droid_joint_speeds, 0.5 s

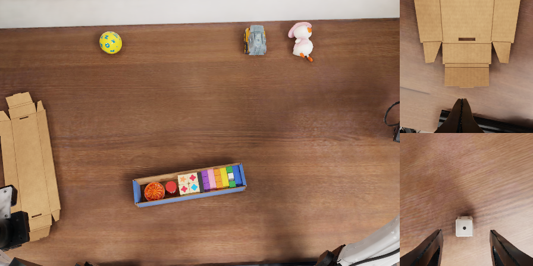R joints -42 115 74 -26 -9 -20, 352 -532 39, 39 -14 -91, -35 -94 0, 45. L joints 60 76 47 -57 4 45, 119 431 91, 10 3 -99, 26 -97 -1, 0. Camera 33 30 896, 37 -1 -93, -3 -100 0

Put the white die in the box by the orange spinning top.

[0.01, 0.07, -0.01, 0.10, 0.02, 0.03, 0.54, 0.00, 0.00, 0.00, 0.00, 0.00, 0.00, 1.00]
